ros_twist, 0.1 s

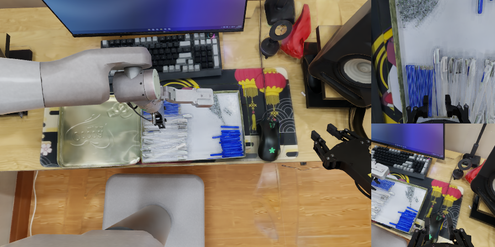R 252 -438 279, 75 28 -60, 36 -93 1, 29. L 368 -96 48, 6 -11 -99, -100 -5 -5, 29. Camera 164 -166 768, 23 0 -97, -2 -100 -1

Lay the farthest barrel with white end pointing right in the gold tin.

right_twist: {linear: {x: -0.004, y: -0.001, z: -0.001}, angular: {x: -0.03, y: 0.01, z: 0.00}}
right_gripper: {position: 0.008}
left_twist: {linear: {x: -0.009, y: -0.001, z: -0.011}, angular: {x: 0.09, y: -0.12, z: 0.04}}
left_gripper: {position: 0.011}
